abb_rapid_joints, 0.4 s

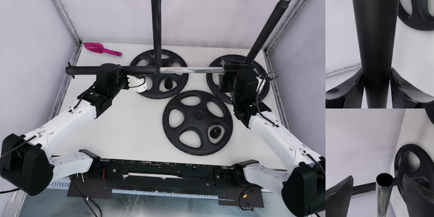R joints 17 68 43 7 20 90, 390 -215 241, 96 -7 -28, -29 -10 -95, 74. L joints -23 70 46 -2 -8 78, 379 215 212, 88 -21 -43, -45 -5 -89, 37. Camera -107 9 825, 46 2 -89, 6 -100 0
T_ROB_R: MoveAbsJ [16.8,67.9,42.8,7.2,19.8,90.2], vmax, fine, tool0;
T_ROB_R: g_MoveTo 74.4;
T_ROB_L: MoveAbsJ [-22.7,70.1,45.8,-2.2,-8.1,77.7], vmax, fine, tool0;
T_ROB_L: g_MoveTo 36.9;

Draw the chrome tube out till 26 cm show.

T_ROB_R: MoveAbsJ [15.7,50.8,39.5,-5.6,14.8,89.6], vmax, fine, tool0;
T_ROB_R: g_MoveTo 75.9;
T_ROB_L: MoveAbsJ [-23.6,70.6,46.5,-1.5,-7.4,75.4], vmax, fine, tool0;
T_ROB_L: g_MoveTo 0.0;
